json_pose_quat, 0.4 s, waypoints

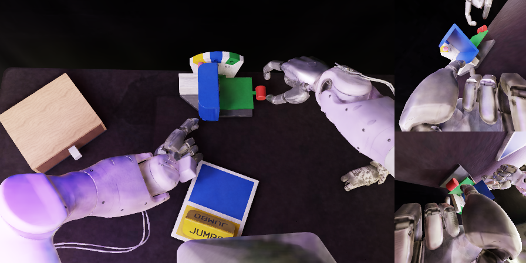R 618 -132 92, 1 47 -88, -100 1 -1, 45, tips -60 -67 199, -54 -118 199, -28 -77 100, -9 -79 93, 10 -87 83. L 532 60 66, 70 -71 -3, -4 0 -100, 21, tips -48 80 195, -46 109 195, -23 75 103, -3 77 97, 16 85 87. Camera 172 64 1050, 33 -1 -95, -2 -100 0
{"right": {"position": [0.618, -0.132, 0.092], "rotation": [0.176, -0.683, 0.688, 0.169], "gripper": 0.045, "thumb": [-0.060, -0.067, 0.199], "index": [-0.054, -0.118, 0.199], "middle": [-0.028, -0.077, 0.100], "ring": [-0.009, -0.079, 0.093], "little": [0.010, -0.087, 0.083]}, "left": {"position": [0.532, 0.060, 0.066], "rotation": [0.256, -0.283, 0.660, -0.647], "gripper": 0.021, "thumb": [-0.048, 0.080, 0.195], "index": [-0.046, 0.109, 0.195], "middle": [-0.023, 0.075, 0.103], "ring": [-0.003, 0.077, 0.097], "little": [0.016, 0.085, 0.087]}}

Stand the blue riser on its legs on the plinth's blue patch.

{"right": {"position": [0.610, -0.132, 0.106], "rotation": [0.224, -0.620, 0.702, 0.268], "gripper": 0.047, "index": [-0.054, -0.117, 0.198]}, "left": {"position": [0.496, 0.151, 0.123], "rotation": [0.228, -0.271, 0.715, -0.603], "gripper": 0.025, "thumb": [-0.047, 0.081, 0.195], "index": [-0.046, 0.108, 0.194]}}
